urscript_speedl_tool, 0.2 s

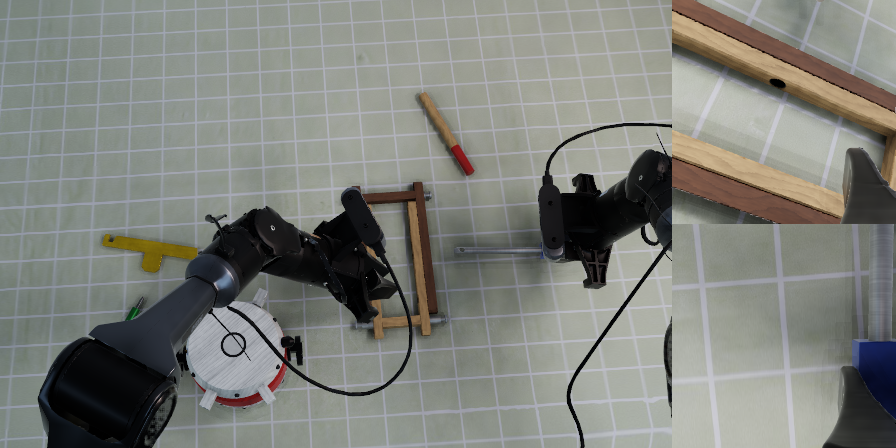R 292 1037 381, -27 96 1, 0 -1 100, 19. L 59 1010 327, 67 74 3, 36 -29 -88, 22. Camera 1074, 0 93 37, 100 0 0

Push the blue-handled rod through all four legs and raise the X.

speedl(in_tool([0.021, 0.028, 0.065, 0.04, 0.00, -0.11]), a=5) # right
rq_move(255) # right
speedl(in_tool([0.034, -0.084, -0.015, -0.20, 0.57, -1.10]), a=5) # left
rq_move(198) # left
